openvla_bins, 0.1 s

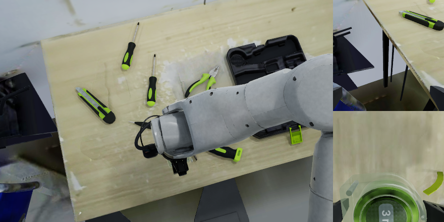R 29 117 891, 0 31 95, -25 -92 31, 67. L -391 260 767, 13 -58 80, 99 13 -7, 80. Camera 962, 0 -31 -95

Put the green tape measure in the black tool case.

128 128 129 128 128 128 84 128 128 128 128 128 128 255
